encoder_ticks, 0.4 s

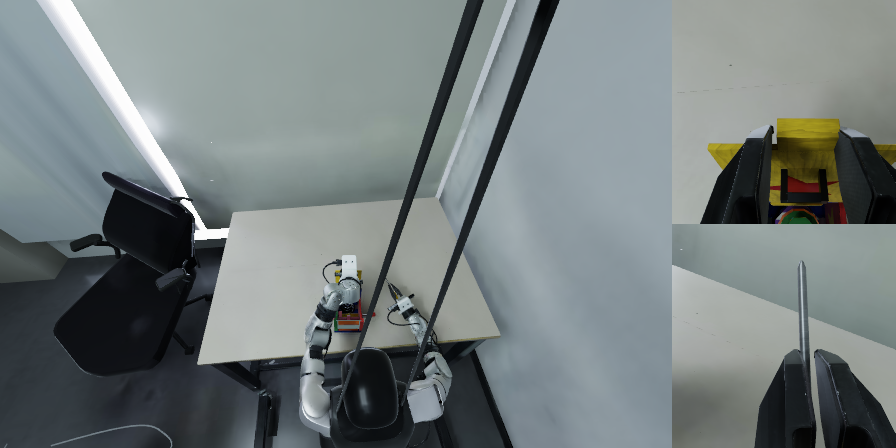R joints -31 -35 26 39 33 -39 12, 407 -168 108, 91 39 15, 34 -89 29, 4. L joints -92 13 -17 29 -91 65 78, 422 2 247, 81 -6 -59, -8 -100 -1, 28. Camera -77 75 1094, 65 -4 -76, -9 -100 -2
1697,1655,2347,2495,2422,1602,2187,4,1007,2200,1857,2383,1015,2784,2935,28

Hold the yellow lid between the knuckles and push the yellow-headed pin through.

1601,1530,2408,2522,2363,1625,2407,0,1017,2197,1855,2378,1021,2778,2935,20
